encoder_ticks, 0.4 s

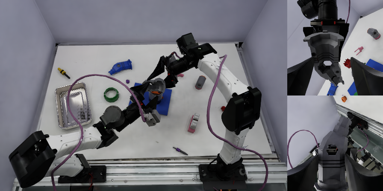R joints 23 110 105 -62 -57 56, 307 -4 267, -13 86 -50, -42 -51 -75, 51. L joints -54 70 28 52 0 51, 260 5 271, 59 -79 18, -44 -49 -75, 70. Camera -155 47 969, 50 -1 -87, -1 -100 1
2306,3296,3243,1348,1401,2686,51,1431,2844,2367,2641,2043,2629,70

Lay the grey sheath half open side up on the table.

2313,3295,3241,1348,1404,2683,10,1429,2847,2384,2654,2035,2638,71
